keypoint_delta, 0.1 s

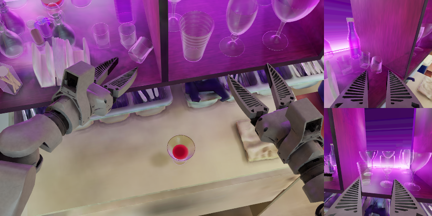R 200 609 445, -33 9 94, 94 0 33, 86. L -95 661 508, 47 33 81, 87 -1 -50, 51. Camera 985, 0 86 51, 100 0 0

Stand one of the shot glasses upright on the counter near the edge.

R500500500496500499504500501 L496498508508502493502502501
